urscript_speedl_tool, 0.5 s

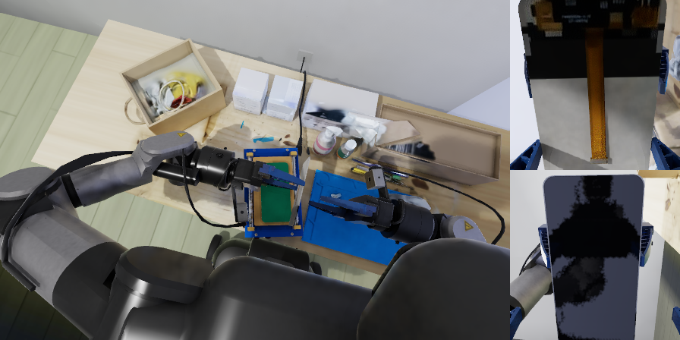R 149 538 47, -97 0 26, 0 100 0, 101. L 97 537 88, 97 0 -26, 0 100 0, 72. Camera 769, 1 98 22, 100 -1 0

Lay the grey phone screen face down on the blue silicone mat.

speedl(in_tool([-0.001, -0.002, 0.044, 0.01, 0.00, 0.00]), a=5) # right
rq_move(33) # right
speedl(in_tool([0.000, 0.000, 0.000, 0.00, 0.00, 0.00]), a=5) # left
rq_move(115) # left
